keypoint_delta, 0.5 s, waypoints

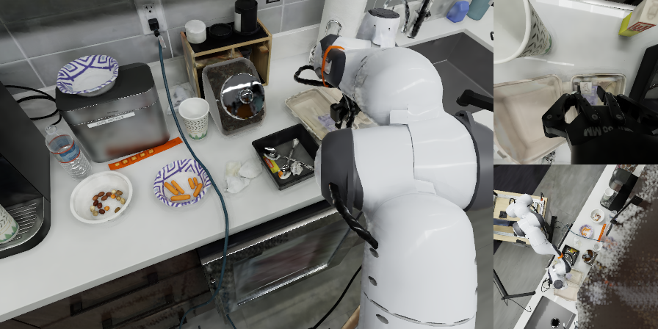R 305 713 680, 0 100 -1, -88 0 -48, 45. Camera 758, 0 81 59, 100 0 0

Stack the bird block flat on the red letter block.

R500524503501499501501500501
